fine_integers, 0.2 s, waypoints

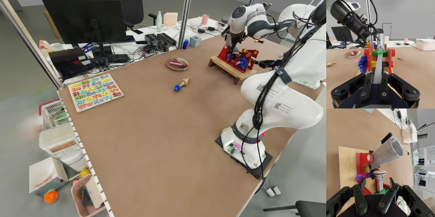R 455 -60 212, 7 -67 -74, -10 -75 66, 78. L 256 -74 174, 94 -11 -32, -11 -99 1, 23. Camera 4 1086 669, 47 -45 -76, -62 -78 7
45539,-6023,21231,24108,-939,1261,7825,25616,-7417,17400,24877,-1298,17929,2275

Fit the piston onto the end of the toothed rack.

45926,-5893,21965,24229,-978,1415,7796,25616,-7417,17400,24879,-1291,17937,20
